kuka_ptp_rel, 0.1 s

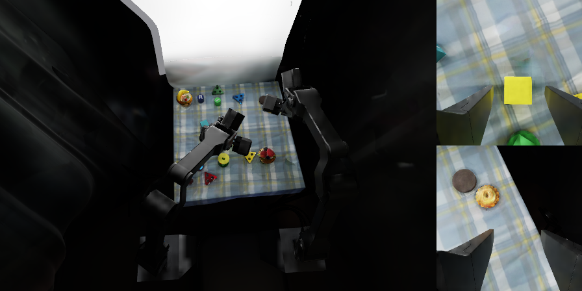R joints 4 118 99 -49 11 25, 483 -246 110, 37 -16 -91, -38 -92 0, 47. L joints -35 119 86 -33 -5 -11, 403 -15 51, 38 -16 -91, -39 -92 0, 50. Camera 51 33 875, 38 -1 -93, -5 -100 -1

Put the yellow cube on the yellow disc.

R: GRIP(47.6)
L: PTP_REL {A1 -0.07, A2 0.59, A3 -0.46, A4 1.07, A5 -0.03, A6 -0.07}
L: GRIP(50.4)
